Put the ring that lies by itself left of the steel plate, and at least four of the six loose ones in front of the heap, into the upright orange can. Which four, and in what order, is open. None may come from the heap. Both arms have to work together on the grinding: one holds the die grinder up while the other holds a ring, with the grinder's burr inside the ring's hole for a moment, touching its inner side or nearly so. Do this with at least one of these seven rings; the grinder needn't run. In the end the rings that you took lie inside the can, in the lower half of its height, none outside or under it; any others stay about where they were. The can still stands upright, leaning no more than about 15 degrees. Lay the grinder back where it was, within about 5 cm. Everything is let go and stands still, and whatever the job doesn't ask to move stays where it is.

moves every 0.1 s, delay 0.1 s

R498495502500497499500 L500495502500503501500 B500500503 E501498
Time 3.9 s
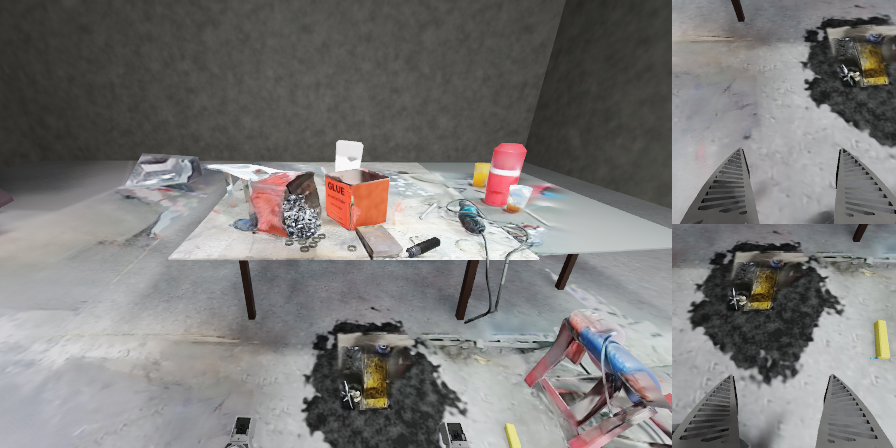C524 R566718351502588548600498499118e553611234 L447717354499587550600502498119e435611237 E500524

R496489504499494498500 L501491503499505501500
R493479509499488497491 L502482506499510503490
R491470514499483496492 L501474509499514504490
R493465516498481495489 L499470511498516505488
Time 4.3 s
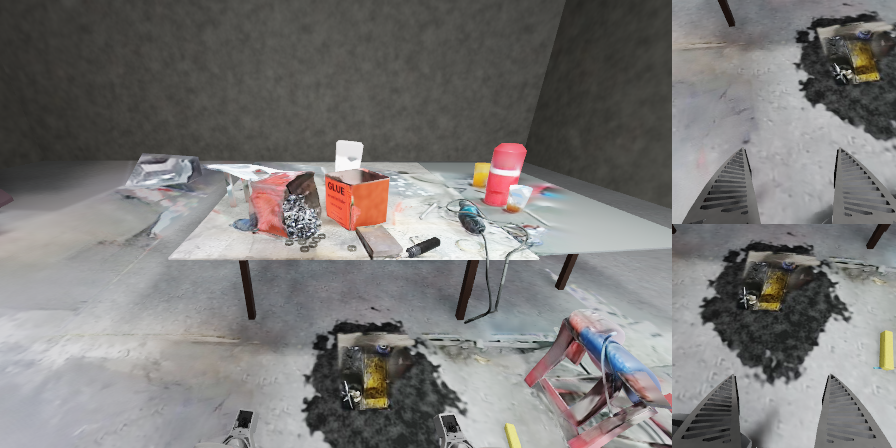C524 R562713352498588547599496511112e558612236 L448712356502587549599504488111e431610239 E500524

R494464517498481494494 L497469511498516505493
R495463518499481494489 L498468512499516505489
R494462518499481494493 L497468512499516506493
R495463518499481494489 L497467512498517506488
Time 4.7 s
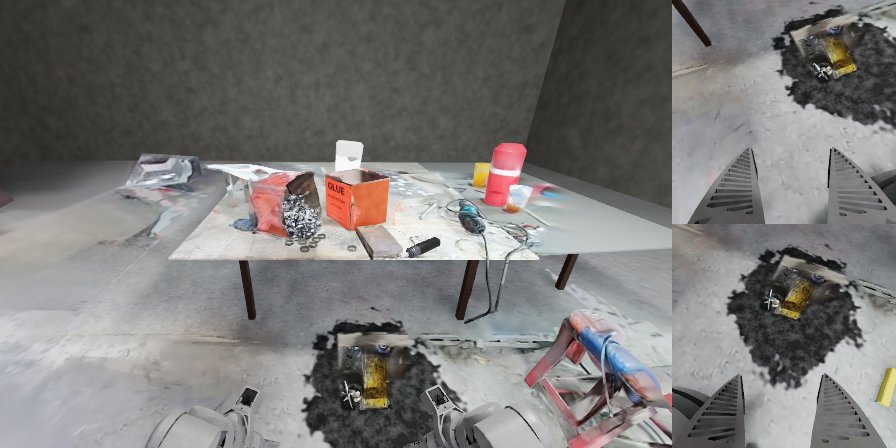C524 R557699357491590543592491538098e572612244 L450701359508589546594509466096e418606248 E500524

R494462519500482494493 L496464514498518506492
R494462517500482494491 L495461514498518506488
R491462515499481494494 L495459513498518506492
R492462514500480495491 L493458511498518506489
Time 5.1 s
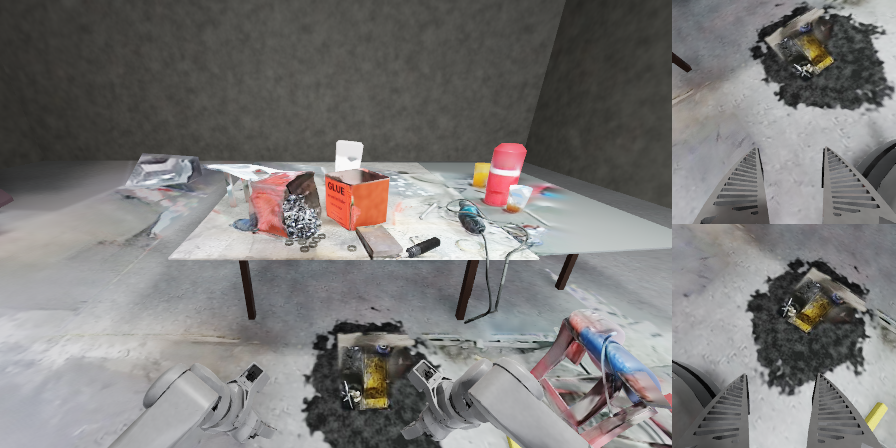C524 R551686362485591538577487562086e587607256 L451688362513591539581513443079e405596261 E500524

R499473512499490495495 L492472509500510504493
R498472511499491495500e543455553 L491472508500510504500
R493467507498486493495e540447558 L497468501497513504494
R495454512499481491495e535441561 L492458505497515506494
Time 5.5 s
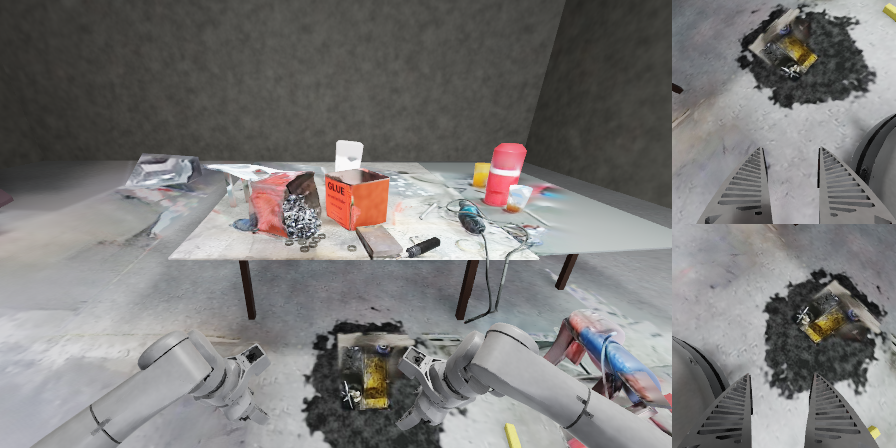C524 R544678361481593531563487577078e600597270 L450676364516593534568515428068e396584271 E500524

R499444522503481492494e524445553 L490456504498514506492
R491447518502482494500 L488454504498513505495
R483453508500482495495 L488455499497512505494
R481453507501482495500 L488454498497512505500
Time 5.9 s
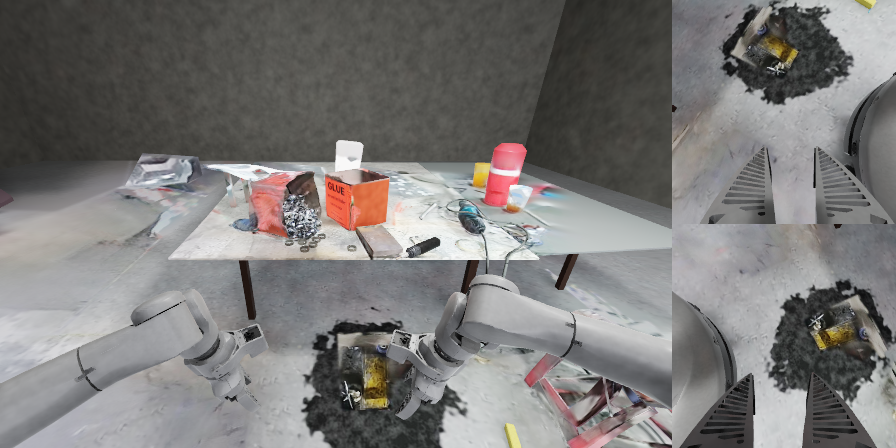C524 R540663361483596523538485591071e609578290 L448661362515596525551514415058e389566281 E500524

R480453502501481495500 L488453495497511505500
R477454498500481495500 L487452493498510505500
R474453495500481496500 L486453492498508505500
R472454492500480496500e490451531 L485456489497507505500
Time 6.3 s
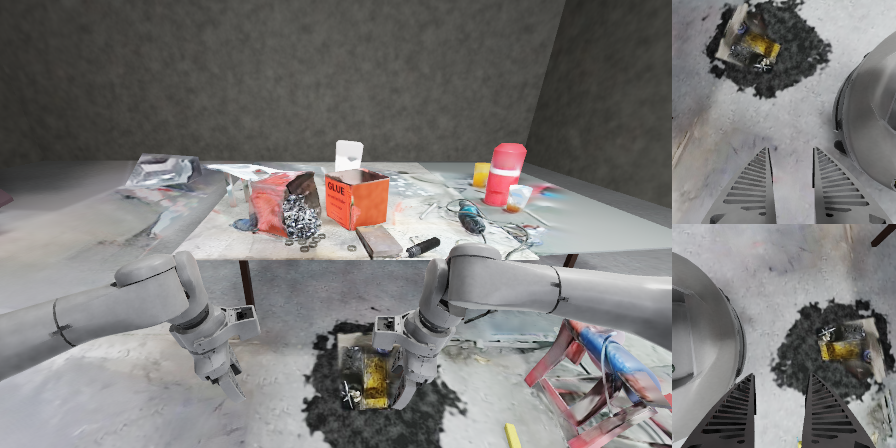C524 R533649357485598515513487598069e608562302 L444645356512598516537510408056e385548285 E500524

R472456488500480495500e486450530 L486460489498505504500e494457498
R472454487500480495500 L488462490498505503500e495459496
R472456484499480495500 L487460495499505503500
R472458484499480495500 L488461493499505504500
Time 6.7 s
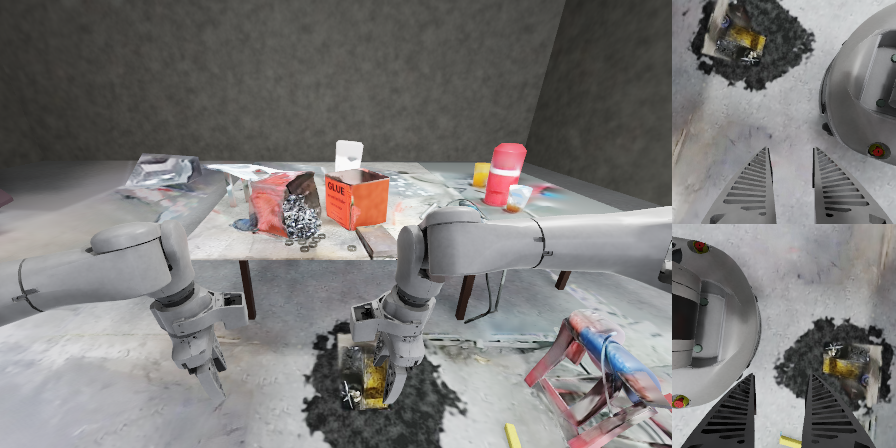C524 R523633349489599508485491598069e602544313 L439632349508599508530506405056e383533284 E500524

R472459484499480495500 L489465489498505504500
R473461484499481495500 L490458494499505503500
R474462484499481495500e470448512 L490455498501505502500
R475464483498481495500e469446508 L491454500502505502500
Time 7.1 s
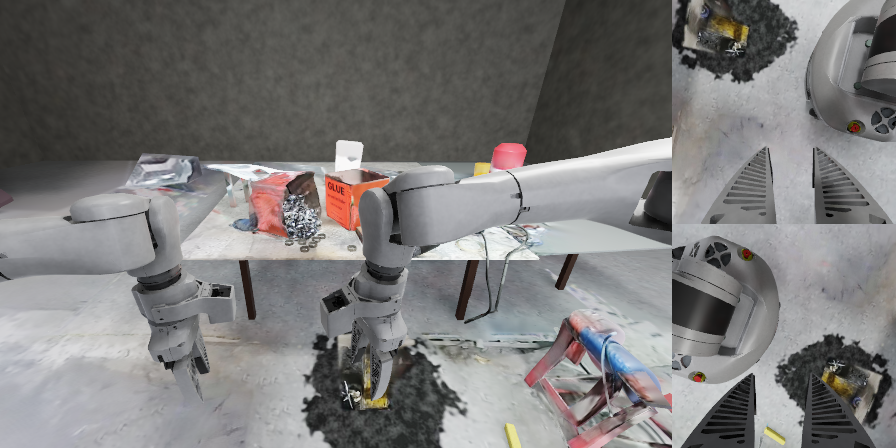C524 R512619340495600501459497591069e592529320 L434623340503600500523499403056e382519283 E500524

R480469490500486496500 L494462503502504502500
R486478493500490497500 L496468508503503502500
R493490495499495498500 L498482506
R497496499e496489499 L500491505
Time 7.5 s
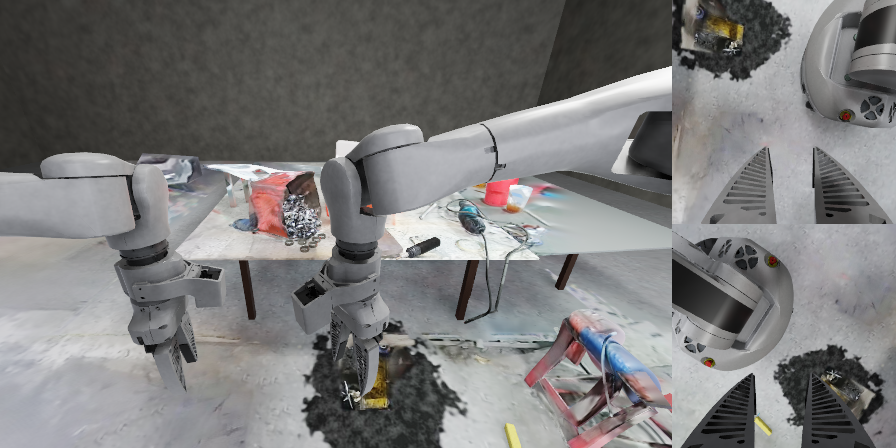C524 R506609336500600499444501583069e584515322 L432612338500600500519500402056e383507279 E500524

Re499492498
R499498502
hold
hold
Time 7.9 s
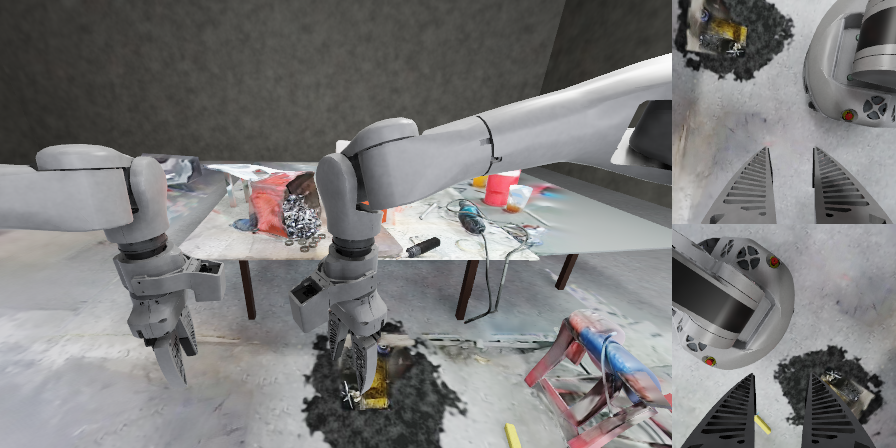C524 R505608336501600499443501582069e583513322 L432610339500600501518501402056e384506279 E500524

B504497500
B508494500
B511491500
B515488500
B516486500
B517486500
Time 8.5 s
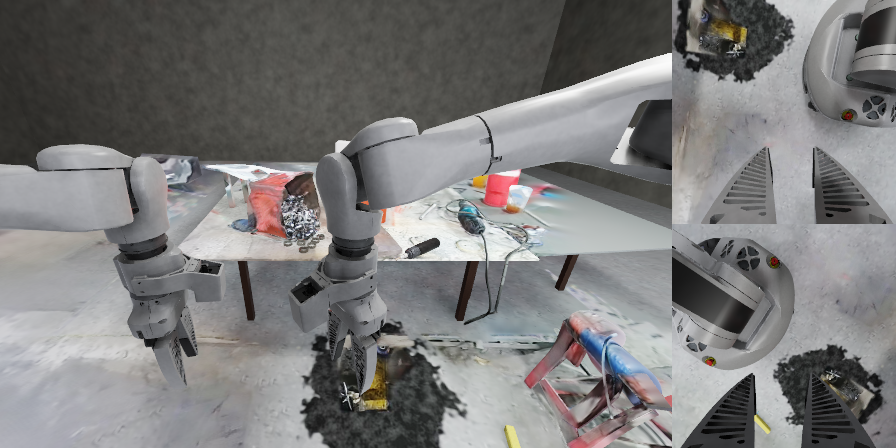C524 R508608334501600499442501582069e585512320 L434610337500600501519501402056e386505277 E500524

B518486500
B518486500
B518486500
B518485500
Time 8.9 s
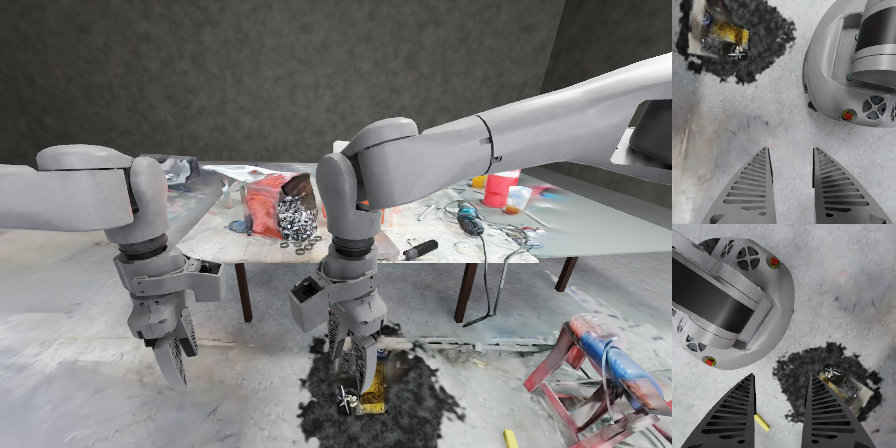C525 R506610336501600499442501582069e583515322 L432613339500600500519500402056e384508279 E500524

B517485500
B517485500
B517485500
B518485500
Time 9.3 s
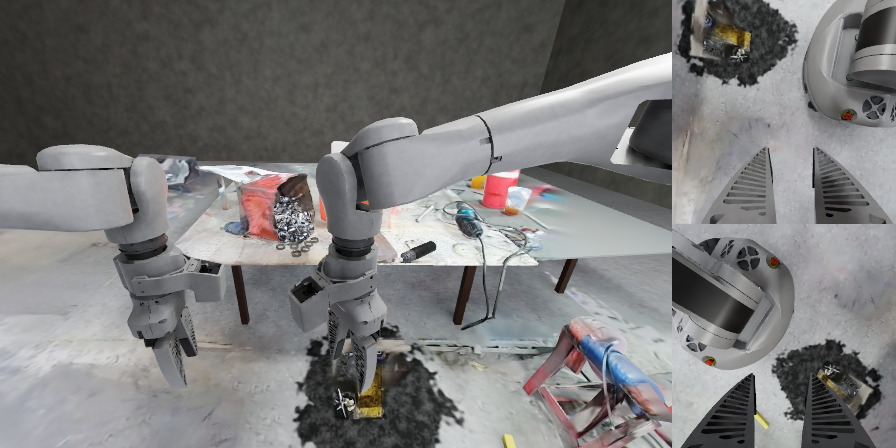C524 R501606333501600499443501582069e578510319 L427609336500600500518500402056e379504276 E500524

B518486500
B518486500
B518486500
B518485500
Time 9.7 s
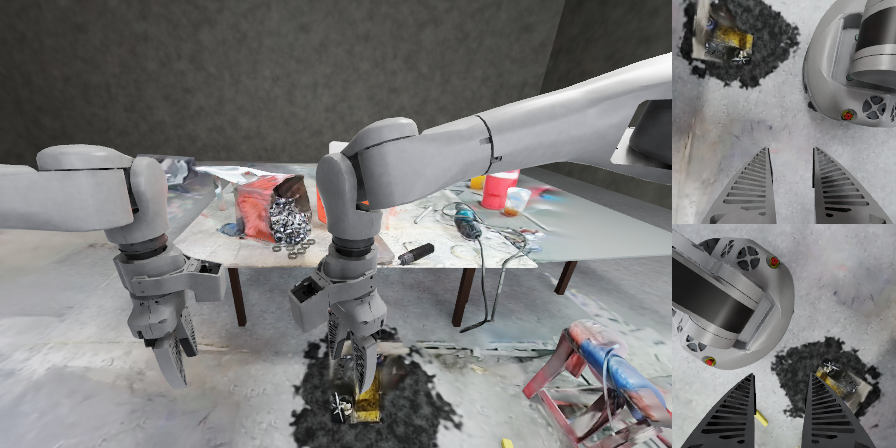C524 R506609333501600499442501581069e583513320 L432611336500600500519500402056e385506275 E500524

B517485500
B517485500
B517485500
B518486500
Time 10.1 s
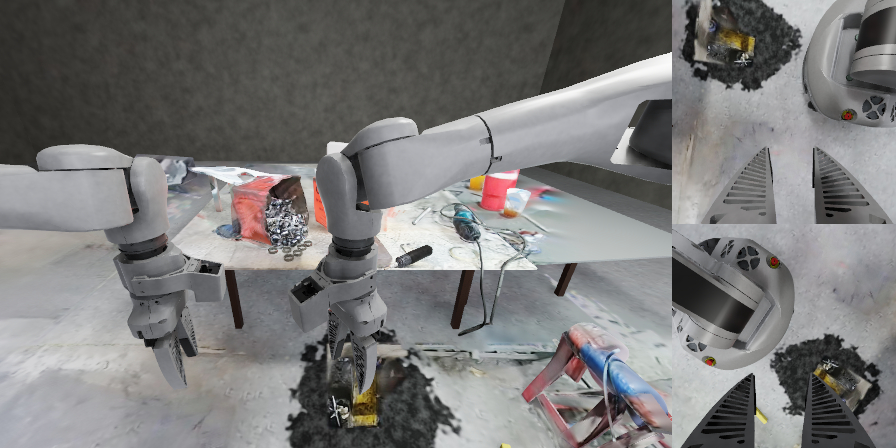C524 R506607329501600499443501582069e584511315 L433610333500600500518500402056e385505272 E500524

B518486500
B518486500
B518485500
B518485500
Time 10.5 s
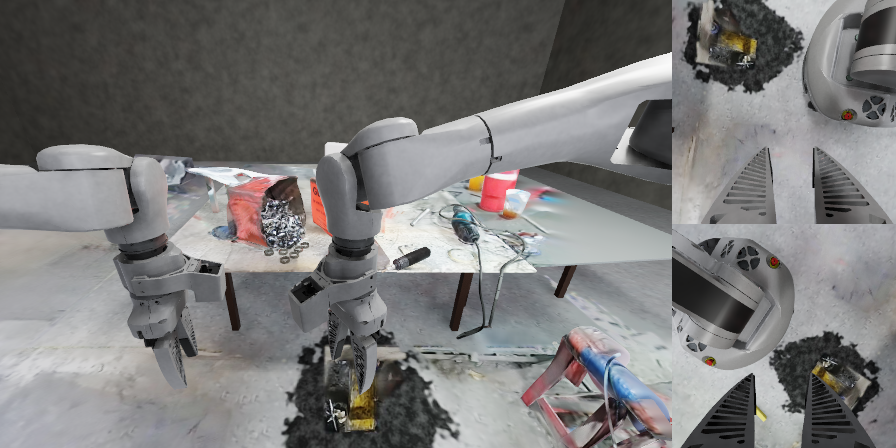C524 R505610333501600499444501583069e582514317 L432612337500600500517500401056e383507277 E500524

B518485500
B517485500
B517486500
B517486500
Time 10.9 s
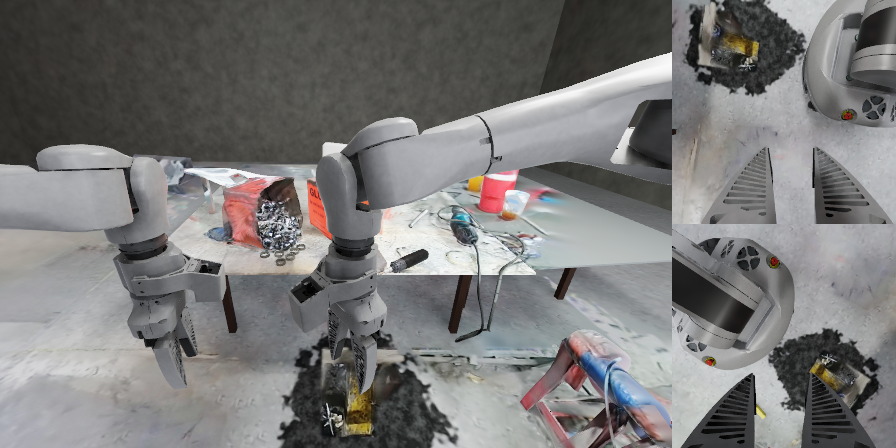C524 R507609331501600499443501582069e585514317 L434612334500600500518500402056e386507274 E500524

B517486500
B518486500
B518485500
B518485500
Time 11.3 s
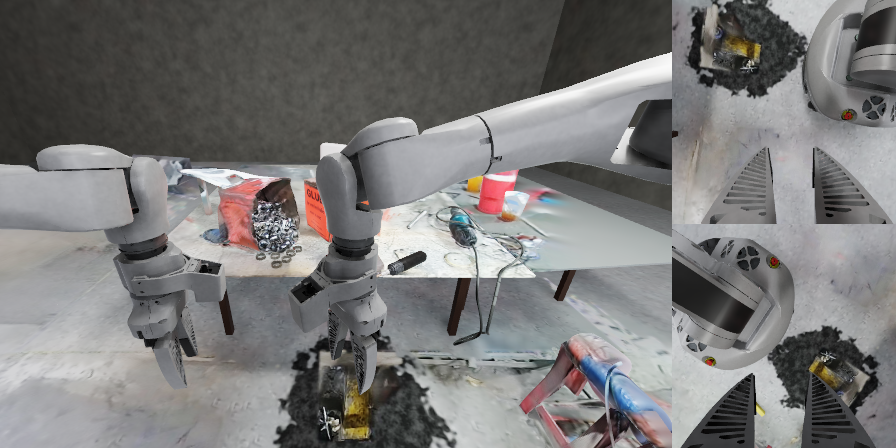C524 R507608335501600499442501582069e584512321 L433611338500600500519500402056e385506277 E500524

B518485500
B518485500
B518485500
B518486500
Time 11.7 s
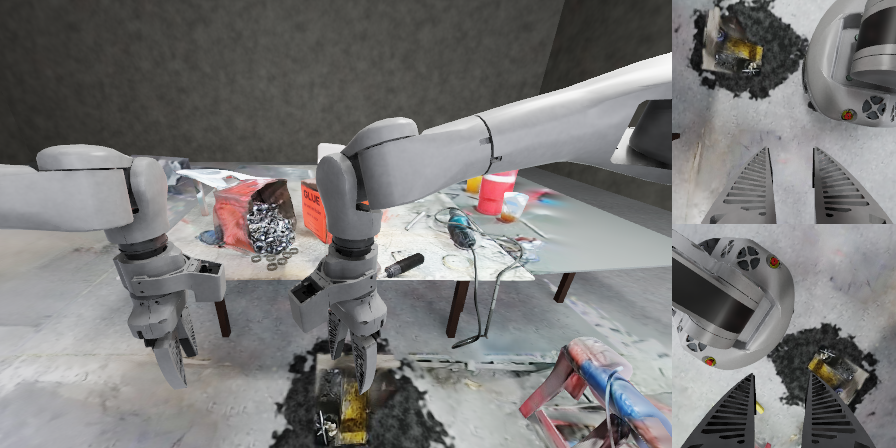C525 R505611332501600499443501582069e583515317 L432613336500600500518500402056e383508276 E500524

B517486500
B517486500
B517485500
B517485500
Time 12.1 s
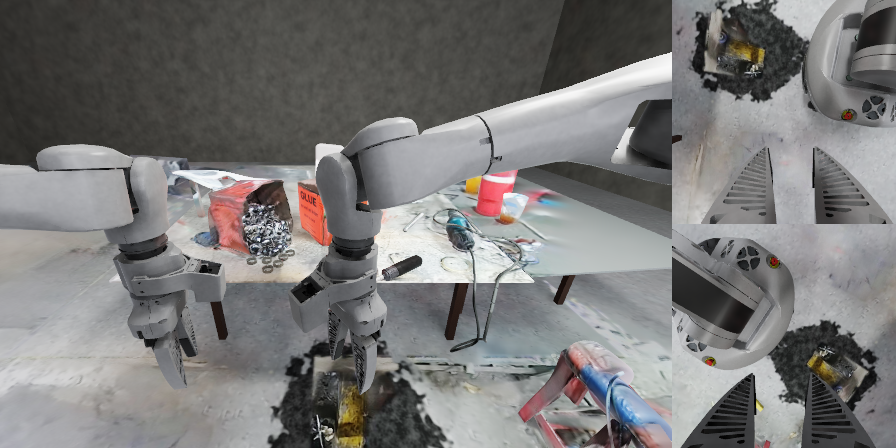C524 R505609332501600499442501582069e582513318 L431611335500600500519500402056e383506275 E500524

B518485500
B518485500
B518486500
B518486500
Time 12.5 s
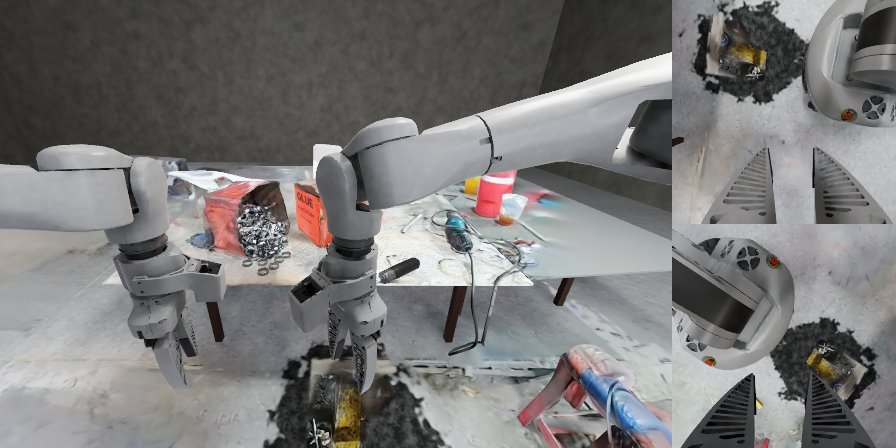C525 R506609333501600499443501582068e583514318 L432612336500600500518500402056e384507276 E500524

B518486500
B518485500
B517485500
B517485500
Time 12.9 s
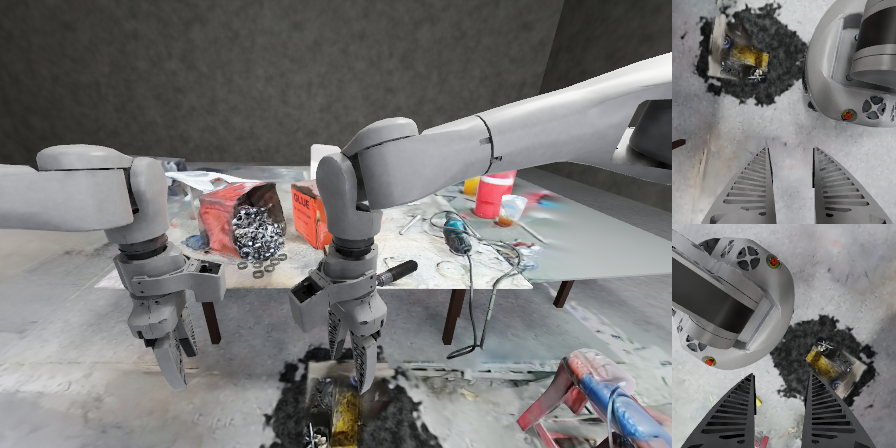C525 R508608331501600499442501581068e585512318 L434610334500600500519500402056e387505273 E500524

B517485500
B518486500
B518486500
B518486500
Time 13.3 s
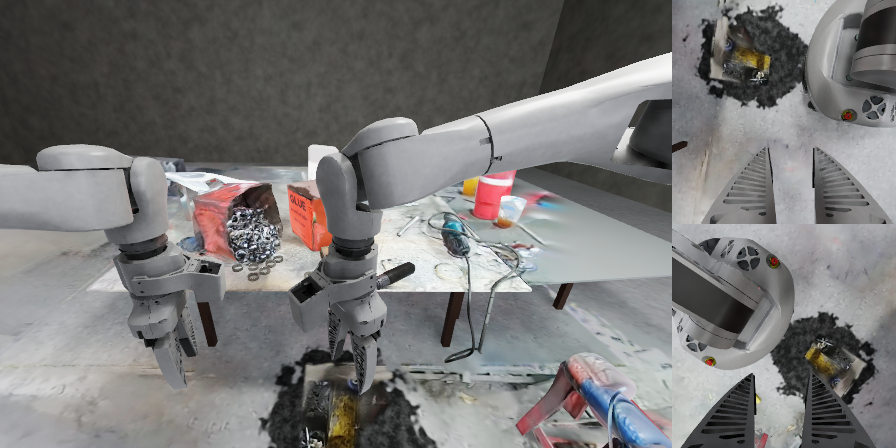C524 R504607335501600499443501582068e582511321 L431609339500600500518500402056e382504278 E500524

B518485500
B518485500
B518485500
B517485500
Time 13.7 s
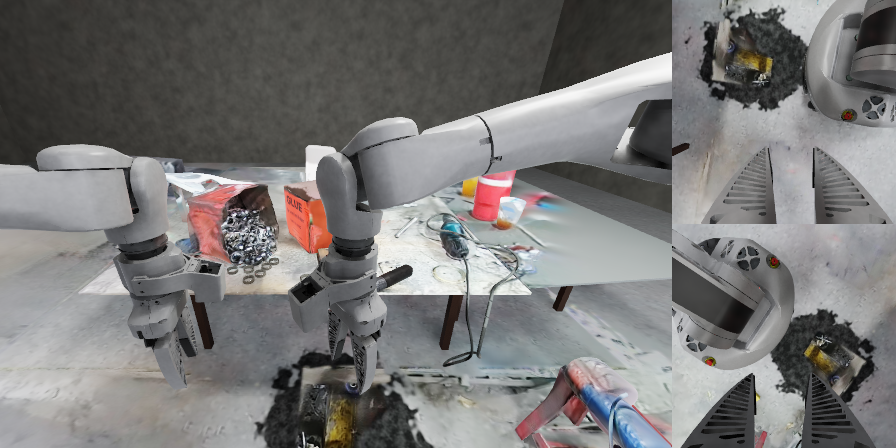C524 R506610332501600499442501582068e584514318 L433612335500600500519500402056e385507274 E500524

B517485500
B517486500
B518486500
B518486500
